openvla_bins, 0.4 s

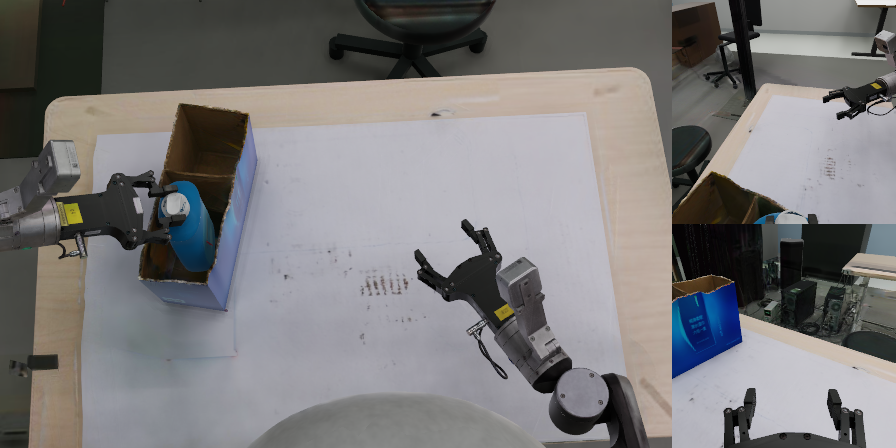R 145 29 1056, -53 -71 46, 84 -52 17, 69. L -203 -22 977, 84 -12 54, 32 90 -29, 32. Camera 1169, 0 -32 -95

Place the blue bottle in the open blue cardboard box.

128 128 128 128 128 128 255 128 137 155 128 128 128 0
